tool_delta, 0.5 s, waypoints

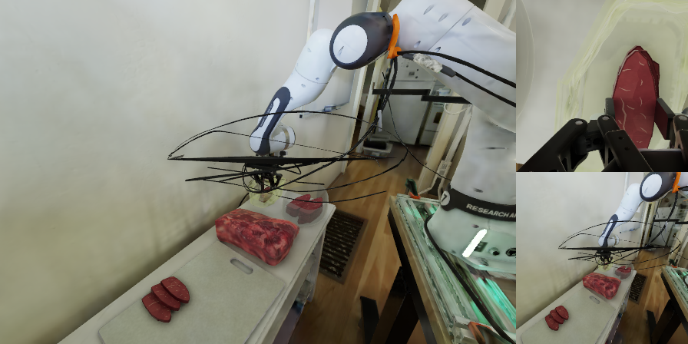R 49 477 857, 3 100 -1, -91 3 41, 42. Camera 523, 0 41 91, 100 -1 0

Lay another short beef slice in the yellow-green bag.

R500506501498500505513
